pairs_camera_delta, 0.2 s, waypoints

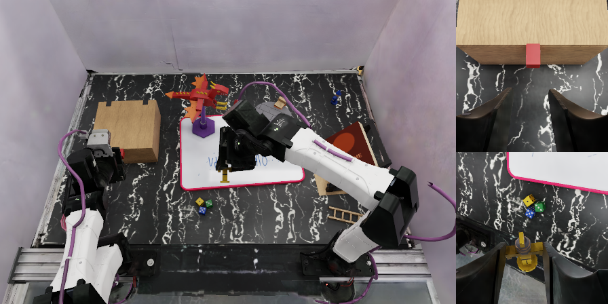R -6 36 817, -44 15 88, 90 8 44, 40. L -342 34 915, -6 -49 87, 100 -5 4, 41. Camera 930, 1 -51 -86

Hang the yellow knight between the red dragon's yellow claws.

R: position x=+40 y=-80 z=+1 rotation rx=+24.1 ry=-18.8 rz=-10.3 grip=-40 | L: position x=+0 y=+1 z=+0 rotation rx=-0.6 ry=+0.1 rz=-0.1 grip=+1
